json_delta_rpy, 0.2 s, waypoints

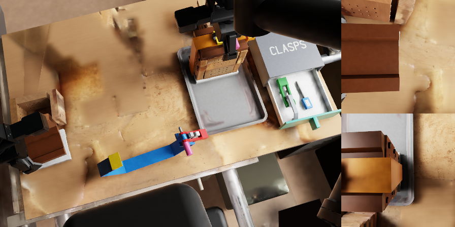R 520 -293 148, -1 0 -100, 100 -2 -1, 103. L 394 271 48, 2 -21 -98, -99 -11 0, 84. Camera 118 -40 932, 30 -8 -95, -27 -96 0

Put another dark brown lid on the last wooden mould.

{"right": {"position": {"x": 1.8, "y": 0.0, "z": 41.8}, "rotation": {"roll": 0.1, "pitch": -0.3, "yaw": 0.5}, "grip": 0.96}, "left": {"position": {"x": 8.9, "y": 1.7, "z": 32.6}, "rotation": {"roll": 0.0, "pitch": -0.1, "yaw": -0.1}, "grip": 0.40}}
